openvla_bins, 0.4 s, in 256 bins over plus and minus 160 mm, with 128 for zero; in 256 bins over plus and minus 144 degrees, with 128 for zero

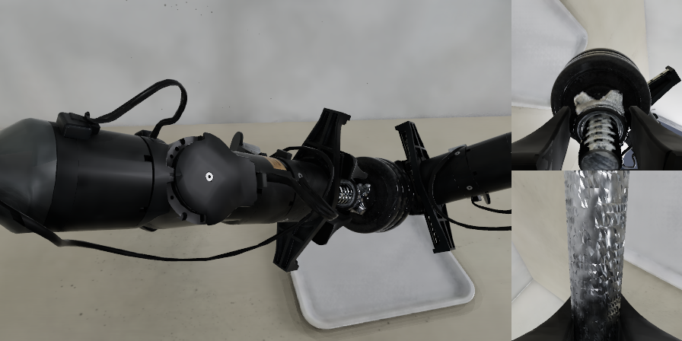R 165 40 483, -67 32 67, 17 95 -27, 21. L 102 27 397, 69 9 72, 29 -94 -17, 46. Camera 487, -2 -75 -66

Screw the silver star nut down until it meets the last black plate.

128 128 128 128 128 128 0 129 129 129 179 134 182 104
